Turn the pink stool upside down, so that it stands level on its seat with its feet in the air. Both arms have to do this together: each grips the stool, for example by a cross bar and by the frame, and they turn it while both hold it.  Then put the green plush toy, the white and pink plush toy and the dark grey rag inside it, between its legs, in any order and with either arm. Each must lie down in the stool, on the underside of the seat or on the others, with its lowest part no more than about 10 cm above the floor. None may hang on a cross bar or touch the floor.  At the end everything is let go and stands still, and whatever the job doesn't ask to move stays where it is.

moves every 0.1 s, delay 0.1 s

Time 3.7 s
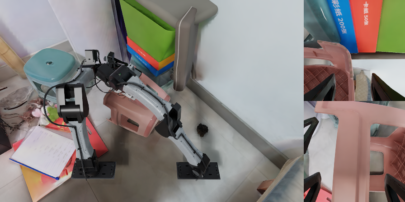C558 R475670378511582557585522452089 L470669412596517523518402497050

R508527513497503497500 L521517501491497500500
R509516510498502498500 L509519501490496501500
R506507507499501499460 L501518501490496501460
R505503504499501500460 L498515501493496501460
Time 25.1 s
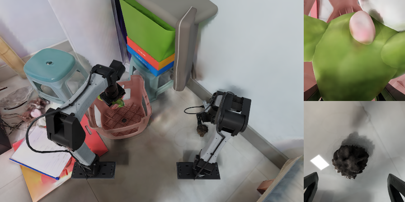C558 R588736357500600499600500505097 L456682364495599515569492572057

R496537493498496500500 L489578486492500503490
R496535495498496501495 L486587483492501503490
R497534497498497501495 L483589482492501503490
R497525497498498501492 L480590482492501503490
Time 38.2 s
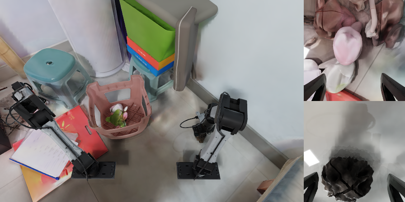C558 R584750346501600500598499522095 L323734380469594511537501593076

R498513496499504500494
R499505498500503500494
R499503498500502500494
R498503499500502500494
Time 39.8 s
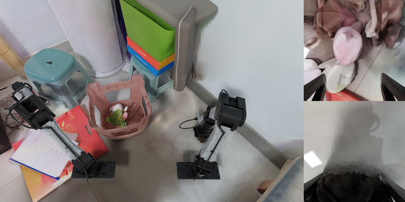C558 R583754346500600500598500519074 L323734380469594511537501593076

R499502497
R499502497
R499502497
R499502497
R499502497
R499502497
R499502497
R499502497
R499499497
R499495497
R499483497
R499472499
R499456505502499499500
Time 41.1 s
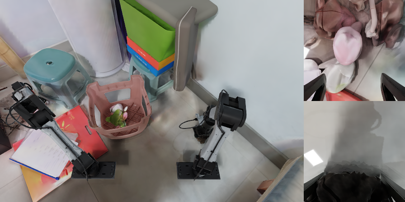C558 R583753345499600498598501518074 L323734380469594511537501593076

R500445513505498498500
R491434524507494499500
R481427535509488500500
R468424542511483501500
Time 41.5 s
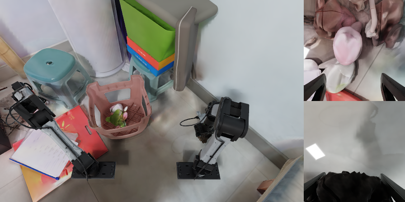C558 R581740341498600491598503519074 L323734380469594511537501593076

R459425544511481503500
R450428541511479504500
R446429539512478505500
R441429535512478506500
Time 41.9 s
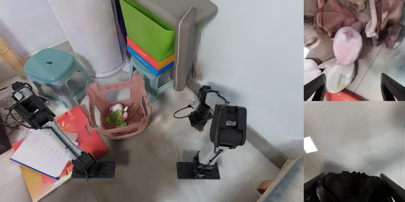C558 R567716351499600494591503542074 L323734380469594511537501593076

R439429533512477507500
R435431529513476508500
R433434525512475508500
R429439520511474508500
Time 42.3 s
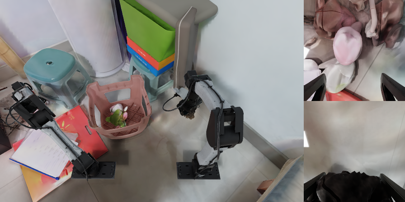C558 R548696360497600501577502564074 L323734380469594511537501593076

R426445518510473508500
R423452514509472508500
R421456512509471507500
R417464508509470507500
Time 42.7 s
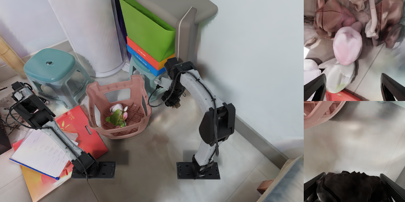C558 R525680366491599508556498583074 L323734380469594511537501593076

R415471506509470507500
R415484502507470506500
R415494500507471505500
R418504497507472504500
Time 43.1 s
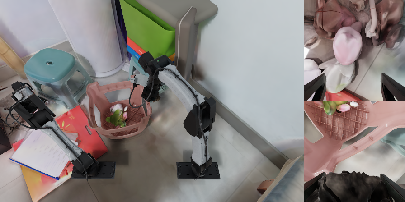C558 R497675370484598513528492596074 L323734380469594511537501593076

R421510494507472503500
R434508495507476504500
R445505497507480504500
R468496499506487504500
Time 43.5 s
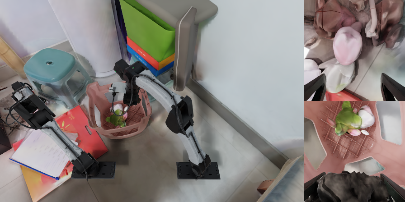C558 R473683368480597511502489599074 L323734380469594511537501593076

R483489500505492504500
R492484500504495504500
R493484501504496504500
R494485501504496504500
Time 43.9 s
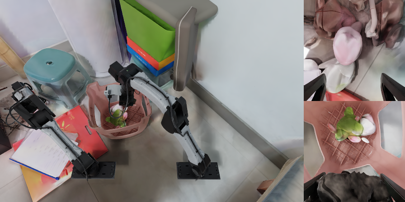C558 R468685368479597512496487599074 L323734380469594511537501593076

R494486500503497504500
R495488499503497503500
R496489499502498503500
R497492498
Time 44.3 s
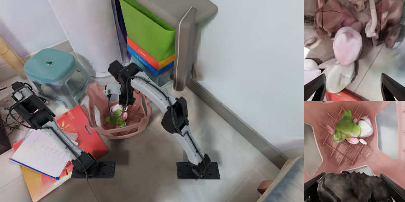C558 R467683369478597513494485599074 L323734380469594511537501593076

R498493498
R499494498
R499494498
R500495498
